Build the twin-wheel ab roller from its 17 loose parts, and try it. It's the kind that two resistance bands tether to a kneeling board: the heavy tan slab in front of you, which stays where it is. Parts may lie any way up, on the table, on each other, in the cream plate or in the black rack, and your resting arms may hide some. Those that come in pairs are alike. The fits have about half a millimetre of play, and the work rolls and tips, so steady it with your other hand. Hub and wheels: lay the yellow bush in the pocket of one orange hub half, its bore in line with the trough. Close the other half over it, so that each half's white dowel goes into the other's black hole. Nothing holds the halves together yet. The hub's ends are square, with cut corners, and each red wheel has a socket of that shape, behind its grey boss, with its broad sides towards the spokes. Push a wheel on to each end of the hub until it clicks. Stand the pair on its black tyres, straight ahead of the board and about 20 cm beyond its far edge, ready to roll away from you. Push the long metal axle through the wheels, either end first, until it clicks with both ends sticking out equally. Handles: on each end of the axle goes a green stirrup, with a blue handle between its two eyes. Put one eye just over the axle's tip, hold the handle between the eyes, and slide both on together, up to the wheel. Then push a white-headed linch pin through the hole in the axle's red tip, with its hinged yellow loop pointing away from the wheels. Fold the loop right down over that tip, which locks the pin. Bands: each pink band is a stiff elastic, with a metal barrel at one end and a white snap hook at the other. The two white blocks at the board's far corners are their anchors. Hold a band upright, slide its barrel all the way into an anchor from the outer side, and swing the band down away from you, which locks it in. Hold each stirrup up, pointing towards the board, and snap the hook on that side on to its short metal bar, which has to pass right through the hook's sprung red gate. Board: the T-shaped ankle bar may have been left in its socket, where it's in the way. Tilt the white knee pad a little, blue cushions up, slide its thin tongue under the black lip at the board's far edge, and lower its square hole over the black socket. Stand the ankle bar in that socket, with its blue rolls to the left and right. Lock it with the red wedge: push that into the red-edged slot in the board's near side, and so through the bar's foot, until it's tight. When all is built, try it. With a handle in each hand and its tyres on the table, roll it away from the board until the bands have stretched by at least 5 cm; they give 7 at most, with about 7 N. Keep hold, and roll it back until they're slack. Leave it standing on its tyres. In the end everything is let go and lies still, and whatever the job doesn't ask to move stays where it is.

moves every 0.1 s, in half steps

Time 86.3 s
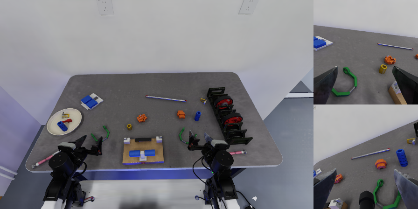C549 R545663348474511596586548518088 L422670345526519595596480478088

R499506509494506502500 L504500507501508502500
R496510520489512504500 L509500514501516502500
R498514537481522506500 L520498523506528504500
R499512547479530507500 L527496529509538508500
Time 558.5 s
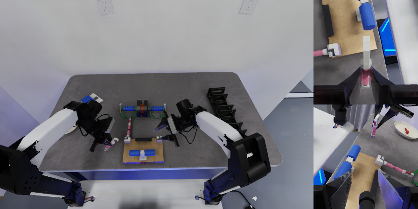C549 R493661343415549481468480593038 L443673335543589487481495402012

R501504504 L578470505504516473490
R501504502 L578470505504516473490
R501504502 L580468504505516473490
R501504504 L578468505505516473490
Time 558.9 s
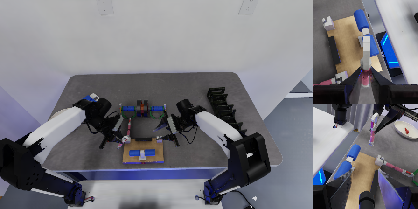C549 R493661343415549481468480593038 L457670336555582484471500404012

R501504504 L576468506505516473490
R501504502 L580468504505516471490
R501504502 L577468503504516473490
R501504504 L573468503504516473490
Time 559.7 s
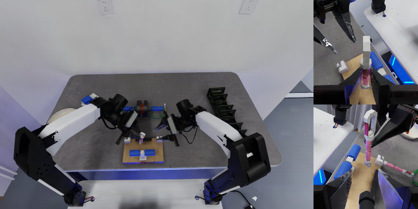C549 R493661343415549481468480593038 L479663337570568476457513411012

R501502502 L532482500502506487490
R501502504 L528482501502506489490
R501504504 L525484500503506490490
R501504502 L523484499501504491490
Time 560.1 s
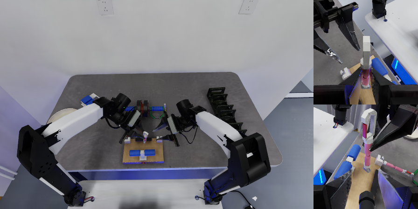C549 R493661343415549481468480593038 L483662337572565475455516412012

R501502504 L523484499501504489490
R501502504 L522484501501506489490
R501504504 L519486500501506491490
R501504502 L514488497500504494490
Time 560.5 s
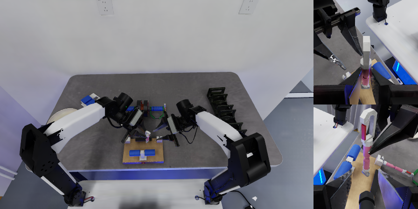C549 R493661343415549481468480593038 L485661338573563474454517413012

R501502504 L509490497
R501502504 L506490500
R501504504 L506490500
R501504504 L506490498
R501502502 L506490498
R501504502 L506490498
R501504504 L506490498
R499502504 L506490498
R501502504 L506490498
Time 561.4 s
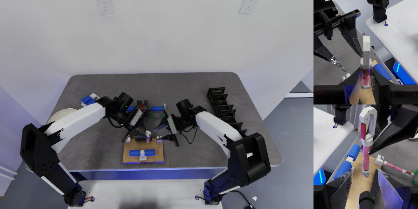C549 R493661343415549481468480593038 L486661338574562473454517413012

R501504504 L504494499
R501504502 L504496499
R501504502
R501504504
R501502504
R501502504
R501502504
R501504502
R501504502
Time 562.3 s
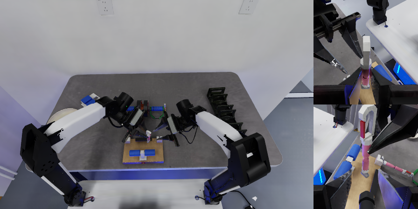C549 R493661343415549482468480593038 L486660337574561473454518413012

R492508501501500497500
R483514500
R476518498499500496500
R477518500
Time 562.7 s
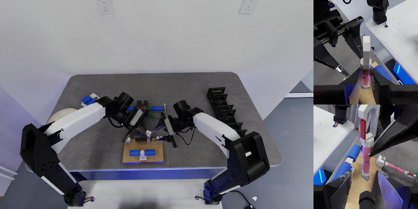C549 R489663342416550481467480592038 L486660337574561473454518413012

R479514501
R488510502
R490508501
R487510500
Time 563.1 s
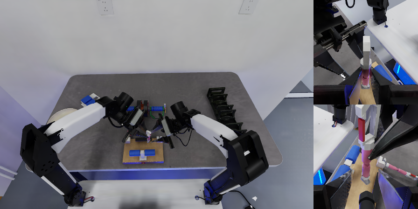C549 R487665341416550481467480592038 L486660337574561473454518413012

R485512499
R488510502
R491506503
R492506501
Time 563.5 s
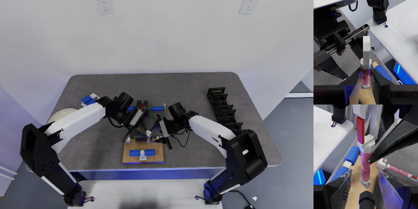C549 R485666341416550481467481592038 L486660337574561473454518413012

R494506500
R497504503
R499504503501500497461
R499504503499500498461
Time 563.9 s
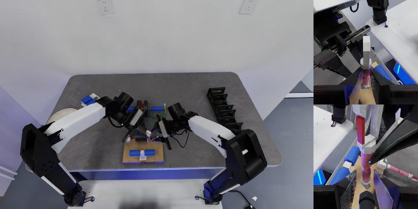C549 R484667341416550481467481593023 L486660337574561473454518413012

R499502503500500500476
R498502501500500500488
R498502501502500499488
R498502501502500499488
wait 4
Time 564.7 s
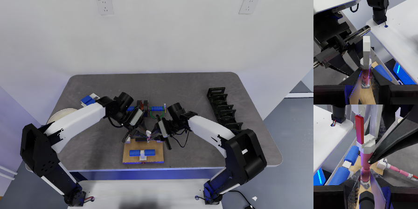C549 R484667341416551481467481593012 L486660337574561473454518413012

hold
hold
L500500500500500500516
L500500500500500500516
L500500500500500500512
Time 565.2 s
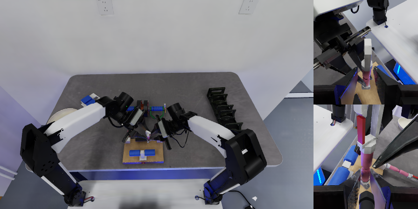C549 R484667341416551481467480592012 L487660337574561473454518413025

hold
hold
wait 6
R514496497498504501490 L491494503
R527496497498506501490 L481486506
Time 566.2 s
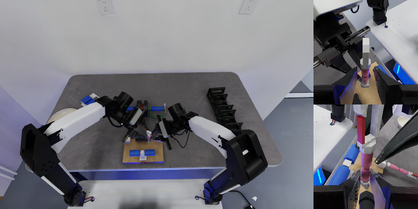C549 R486667341416551483469481593012 L486659338574561473454518413027

R544500491495518504490 L463478517
R554508484493526504490 L453474523
R550510487495532504490 L449482537
R542510494495532504490 L450492545
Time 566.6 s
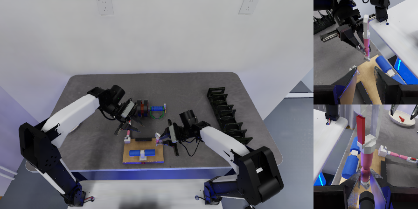C549 R496669338413549495486485598012 L477654345574562475455518413027

R532510502496526501490 L459498535
R530512507497526499490 L461498535
R532512508498528501490 L458496544499502498500
R529510509498526501490 L460500543
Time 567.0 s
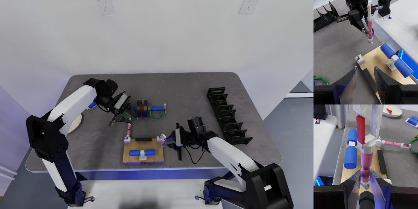C549 R502672338413549508503488599012 L469654355575562475455519413027

R528514514496530501490 L465500533
R533516516496536501490 L470500529
R534518524494540502490 L481500517
R529516530494542502490 L494500502
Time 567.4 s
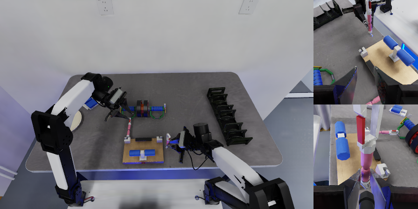C549 R508676340416548524524494597012 L464654360575562475455519413027

R524516538494542502490 L502500493
R521516543496542501490 L502500495
R517514549496544501490 L501500496
R511514551496544501490 L501500496
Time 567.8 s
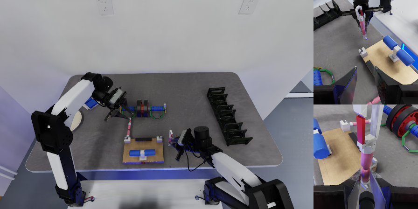C549 R512681346424550542548499588012 L464654360575562475455519413027

R506512555497540503490 L501500496
R502508554499536503490 L501500496
R500502544503528501490 L501500496
R492498532504520501490
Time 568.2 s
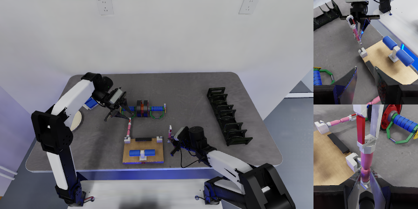C549 R512685353433552553564503577012 L464654360575562474455519413027

R488496525504514501490
R488494521505510502490
R490494520505510502490
R493492515504506501490
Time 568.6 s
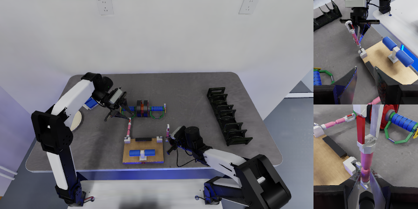C549 R509686355435552556567504574012 L464654360575561474455519413027

R492492513506506500490
R489494510506504500490
R486494509506504500490
R492492509506504500490
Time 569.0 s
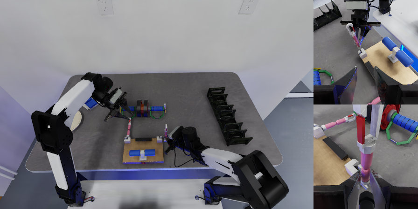C549 R507686356436552556568503574012 L465654360575561474454519413027

R499490511506504500490
R501490510506504500490
R501490508504502501490
R501490508
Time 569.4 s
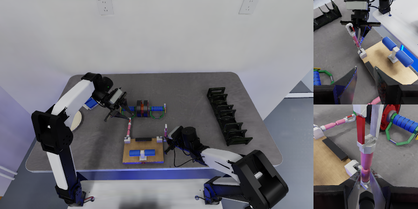C549 R507686356436552557568503573012 L465654360575561474454518413027

R501492508
R500492506
R500492506
R500492506
R500492506
R500492506
R500492506
R502494506
R502494506
R499494504
R499494504
R499494504
R499494504
R499494504
R498492505506502500490
R498490505507504502490
R498490505505504502490
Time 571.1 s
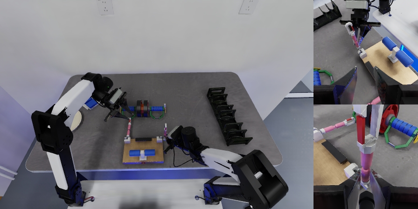C549 R506685357436550559569502573012 L464654360575561474455518413027

R497492503
R499494503
R501496504
R501496504
R501498504
R501498504
R503498503
R503496503
R503498503
R501498502
hold
R501500502503504501490
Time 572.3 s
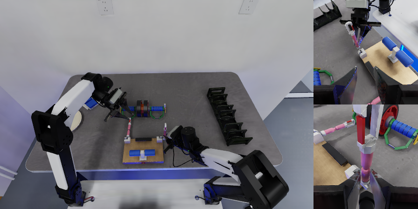C549 R506684357436549559569502572012 L464654360575561474455518413027

R499500503
R494500502
R492498503503502503490
R494498502
